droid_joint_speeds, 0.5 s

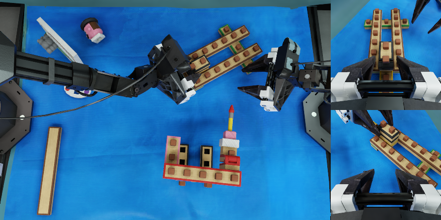R joints -21 -21 76 -14 -19 9, 87 -202 65, 21 77 -60, 96 -27 0, 47. L joints 5 24 22 -62 -25 47, 122 -64 62, 44 -74 -51, -87 -50 -1, 47. Camera -163 15 770, 23 -1 -97, 0 -100 1

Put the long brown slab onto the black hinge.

[0.00, 0.00, 0.00, 0.00, 0.00, 0.00, 0.25, -0.04, -0.11, 0.10, -0.05, -0.02, 0.03, 0.25]
